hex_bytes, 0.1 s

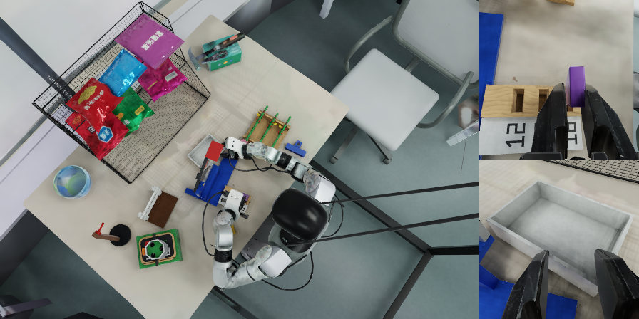R -75 1287 419, -89 44 14, 16 1 99, 35. L 16 1237 217, 43 62 66, 89 -17 -42, 10. Camera 1331, 0 96 28, 100 0 0

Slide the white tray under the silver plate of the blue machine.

8008008008008008009717DE7FF81F7F28007FDFFF
